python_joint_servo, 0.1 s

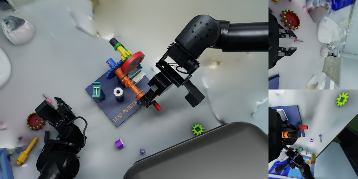R joints -61 -47 91 -96 52 -52 16, 295 -56 147, -22 60 -77, -27 72 64, 23. L joints -3 42 -51 -94 62 -12 54, 429 282 48, 78 30 -55, 38 -92 4, 34. Camera 164 42 907, 23 -9 -97, -36 -93 0
right.servo_j([-1.061, -0.814, 1.584, -1.684, 0.904, -0.900, 0.288])
right.gripper.move(0.023)
left.servo_j([-0.057, 0.736, -0.890, -1.637, 1.086, -0.201, 0.948])
left.gripper.move(0.034)

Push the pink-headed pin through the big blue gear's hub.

right.servo_j([-1.063, -0.813, 1.582, -1.682, 0.904, -0.894, 0.290])
right.gripper.move(0.000)
left.servo_j([-0.051, 0.715, -0.899, -1.603, 1.044, -0.223, 0.970])
